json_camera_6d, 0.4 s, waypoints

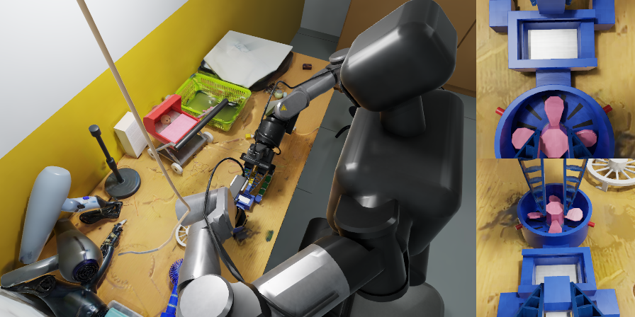R 33 97 946, -37 93 2, -89 -36 27, 18. L -17 181 896, 20 24 95, 89 36 -27, 19. Camera 866, 0 -59 -81
{"right": {"position": [0.033, 0.097, 0.946], "rotation": [-0.254, -0.080, -0.964, -0.894, -0.362, 0.266], "gripper": 0.018}, "left": {"position": [-0.017, 0.181, 0.896], "rotation": [0.409, -0.901, 0.141, 0.891, 0.362, -0.273], "gripper": 0.019}}

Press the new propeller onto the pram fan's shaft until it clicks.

{"right": {"position": [0.033, 0.097, 0.946], "rotation": [-0.255, -0.080, -0.964, -0.894, -0.361, 0.266], "gripper": 0.000}, "left": {"position": [-0.017, 0.181, 0.896], "rotation": [0.408, -0.902, 0.142, 0.892, 0.360, -0.274], "gripper": 0.044}}
